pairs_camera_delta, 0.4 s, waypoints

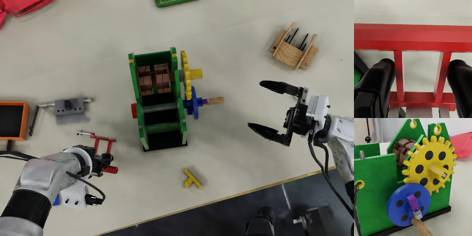R 156 -23 701, -95 -32 -3, 31 -92 25, 81. L -166 84 788, 23 -4 97, -96 -16 22, 34. Camera 835, 0 -25 -97

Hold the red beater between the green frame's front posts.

R: position x=+0 y=+0 z=+0 rotation rx=+0.1 ry=+0.0 rz=+0.0 grip=+1 | L: position x=+15 y=+44 z=-8 rotation rx=-3.6 ry=-2.9 rz=-16.0 grip=-34
